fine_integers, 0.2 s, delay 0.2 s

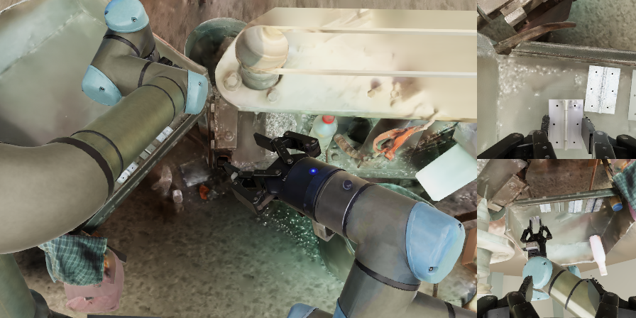R 322 5 376, 53 69 -50, -75 66 11, 66. L 600 235 49, -1 0 -100, -84 54 1, 40. Camera 80 -1 990, 36 2 -93, 3 -100 -1
32197,529,37615,-8257,19962,6226,6646,59957,23469,4880,14964,-27568,-67,3967

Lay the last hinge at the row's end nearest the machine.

32217,532,37613,-8260,19973,6223,6622,58452,19769,5134,13849,-28136,-88,2175
